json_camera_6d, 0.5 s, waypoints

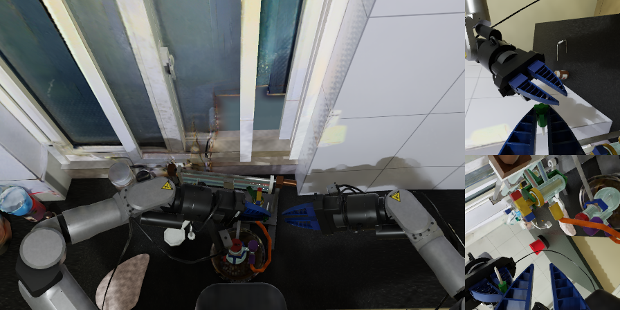R 149 169 1011, -88 12 46, 36 82 46, 18. L 83 153 962, 94 20 27, -34 59 74, 10. Camera 1316, -2 -45 -89
{"right": {"position": [0.149, 0.169, 1.011], "rotation": [0.321, -0.565, 0.760, 0.357, 0.815, 0.456], "gripper": 0.018}, "left": {"position": [0.083, 0.153, 0.962], "rotation": [0.011, 0.784, -0.621, -0.335, 0.588, 0.736], "gripper": 0.010}}

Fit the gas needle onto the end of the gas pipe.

{"right": {"position": [0.130, 0.193, 1.026], "rotation": [0.300, -0.508, 0.808, 0.317, 0.851, 0.418], "gripper": 0.018}, "left": {"position": [0.083, 0.153, 0.962], "rotation": [0.010, 0.784, -0.621, -0.335, 0.588, 0.736], "gripper": 0.000}}
